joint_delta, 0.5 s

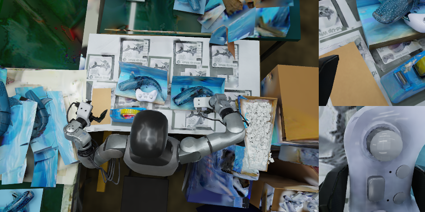R joints -75 -80 92 3 22 5 51, 240 -243 47, -2 17 -99, 100 5 -1, 52. L joints 15 39 75 -52 -14 77 -86, 155 274 197, 74 -33 -58, -38 -92 2, 82. Camera 15 -24 1111, 19 2 -98, 11 -99 0

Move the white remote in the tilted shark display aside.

R402392469410525532620491
